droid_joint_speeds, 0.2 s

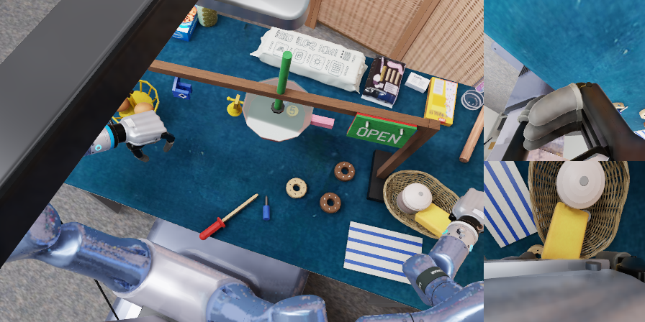R joints 32 -52 5 -97 -25 52 -35, 397 -552 140, 1 0 -100, 96 -28 1, 76, tips -23 59 137, -29 153 136, -29 83 76, -47 87 73, -63 88 64. L joints -60 -53 32 -125 76 67 14, 283 214 143, -34 -32 -89, 80 -59 -9, 42, tips 33 78 135, 38 139 133, 36 85 76, 53 87 71, 70 91 66. Camera 21 -129 1083, 32 13 -94, 36 -93 0

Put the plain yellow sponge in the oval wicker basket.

[0.12, -0.02, -0.02, 0.11, 0.37, -0.05, -0.10, 0.15, 0.000, 0.000, 0.000, 0.000, 0.000, 0.000, 0.000, 0.000, 0.000, 0.000, 0.000, 0.000, 0.000, 0.000, 0.000, 0.00, 0.00, 0.00, 0.00, 0.00, 0.00, 0.00, 0.52, 0.000, 0.000, 0.000, 0.000, 0.000, 0.000, 0.000, 0.000, 0.000, 0.000, 0.000, 0.000, 0.000, 0.000, 0.000]
